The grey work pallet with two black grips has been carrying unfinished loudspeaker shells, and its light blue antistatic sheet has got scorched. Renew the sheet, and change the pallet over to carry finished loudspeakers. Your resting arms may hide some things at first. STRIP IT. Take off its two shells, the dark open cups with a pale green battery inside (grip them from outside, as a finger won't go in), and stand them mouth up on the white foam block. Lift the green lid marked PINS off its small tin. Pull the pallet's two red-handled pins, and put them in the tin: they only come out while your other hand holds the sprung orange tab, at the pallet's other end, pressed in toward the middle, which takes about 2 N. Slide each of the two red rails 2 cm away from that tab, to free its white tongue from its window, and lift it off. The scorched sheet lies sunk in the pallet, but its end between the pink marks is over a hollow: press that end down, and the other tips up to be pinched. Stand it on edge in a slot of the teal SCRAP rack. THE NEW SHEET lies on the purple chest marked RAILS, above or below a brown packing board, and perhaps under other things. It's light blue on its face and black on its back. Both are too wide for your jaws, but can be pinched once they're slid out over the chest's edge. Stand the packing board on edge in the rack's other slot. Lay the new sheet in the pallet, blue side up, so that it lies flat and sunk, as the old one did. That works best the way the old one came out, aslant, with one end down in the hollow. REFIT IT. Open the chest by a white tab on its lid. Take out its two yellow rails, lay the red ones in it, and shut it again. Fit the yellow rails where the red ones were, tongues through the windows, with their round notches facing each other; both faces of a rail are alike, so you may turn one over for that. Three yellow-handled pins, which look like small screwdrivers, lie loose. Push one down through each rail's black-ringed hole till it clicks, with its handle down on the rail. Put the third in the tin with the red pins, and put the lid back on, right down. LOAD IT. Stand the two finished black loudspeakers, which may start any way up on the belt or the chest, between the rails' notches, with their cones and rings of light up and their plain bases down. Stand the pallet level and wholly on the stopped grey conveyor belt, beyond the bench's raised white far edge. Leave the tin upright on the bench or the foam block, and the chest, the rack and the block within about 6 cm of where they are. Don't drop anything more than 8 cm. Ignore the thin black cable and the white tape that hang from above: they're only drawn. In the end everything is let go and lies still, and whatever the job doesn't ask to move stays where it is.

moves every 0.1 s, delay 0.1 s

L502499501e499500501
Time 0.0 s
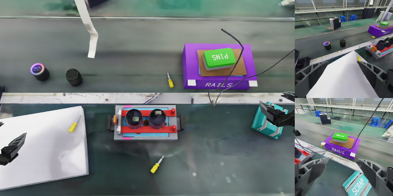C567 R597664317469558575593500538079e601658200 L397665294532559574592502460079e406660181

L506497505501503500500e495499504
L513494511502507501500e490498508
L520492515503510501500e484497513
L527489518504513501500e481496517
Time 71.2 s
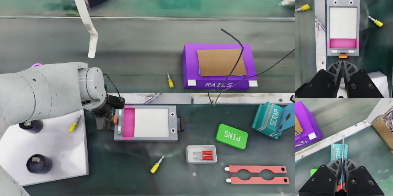C567 R623674309513596523588499453004e576560250 L466689311514599500499500400000e434562266

R498500500500500501510
hold
hold
hold
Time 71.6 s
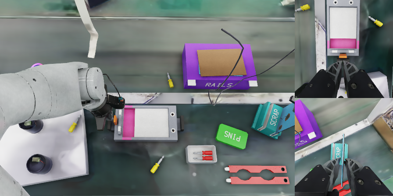C567 R623675309512597523588500453015e577560249 L466689311514599500499500400000e434562266

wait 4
R499493498
R498485496
R493471503500500500535
R488462510500500500535
R480460532501499499522
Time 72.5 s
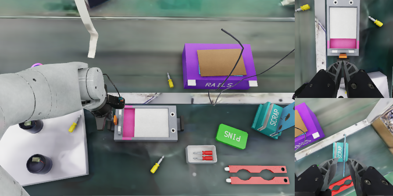C567 R620667308511597522588500453037e573558247 L466689311514599500499500400000e434562266

R473464548501499499505
R469474556501492498500
R468482558502486498500
R465492559503484499500
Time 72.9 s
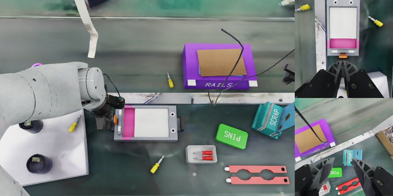C567 R609654327510596525591501459050e565557252 L466689311514599500499500400000e434562266

R465498561503483499500
R464502560502483499500
R464503561502483499500
R464510559502482499500
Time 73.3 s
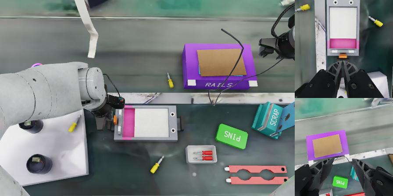C567 R594652351505595531598501481050e564563264 L466689311514599500499500400000e434562266

R465516558502482499500
R471537548501488500500e490536541
R476554540501493500500e489540540
R480563532499497499500
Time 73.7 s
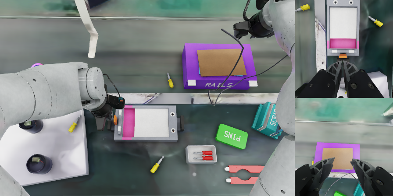C567 R581660373499594535600501502050e562575279 L466689311514599500499500400000e434562266

R479561532
R483551526
R487542519
R493530513
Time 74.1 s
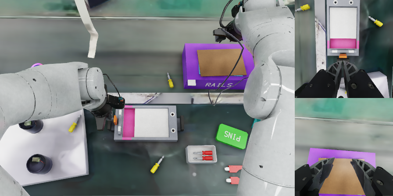C567 R573680385499594535600500503050e558592290 L466689311514599500499500400000e434562266

R496525509
R499520506e508521505
R499518504e508519503
R498511502
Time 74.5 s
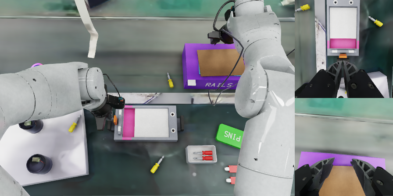C567 R572689389499594535600499503050e559602294 L466689311514599500499500400000e434562266

R499505500
R501502500
hold
R500502499
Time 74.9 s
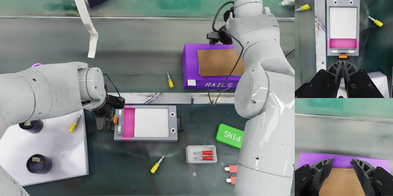C567 R572690389499594535600500503050e560604294 L466689311514599500499500400000e434562266

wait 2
R500502499
R500503499
R500504500
R500504500
R500504500
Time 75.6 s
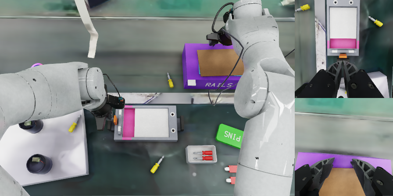C567 R572692389499594534600500503050e560604294 L466689311514599500499500400000e434562266

R500503501
R500504500
R500503500
R500503500
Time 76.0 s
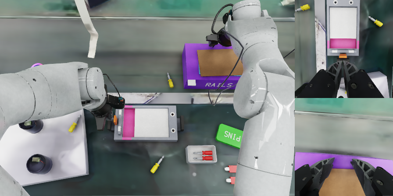C567 R572693389499594534600500503050e560605295 L466689311514599500499500400000e434562266

R500504500e506504499
R500500500
R500500500500500500500
hold
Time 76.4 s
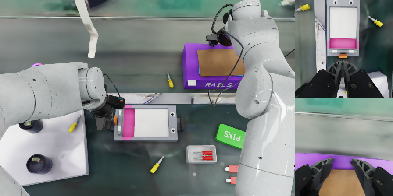C567 R572693389499594535600500503050e561605294 L466689311514599500499500400000e434562266

hold
R500498498
R499496496
R499496492499501500500
R500497490
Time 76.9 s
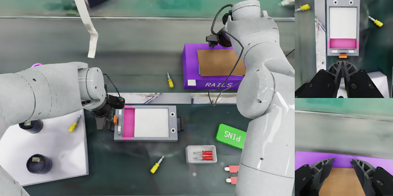C567 R572693388500594534600499503050e561603294 L466689311514599500499500400000e434562266

R501498488
R501498485
R501497483500502501500
R501497481
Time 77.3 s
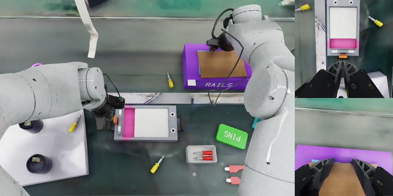C567 R572692382500594534600499502050e563597291 L466689311514599500499500400000e434562266

R501498479500502500500e514480486
R501498479500502500500e516482486
R497498482500502502500
R498498484
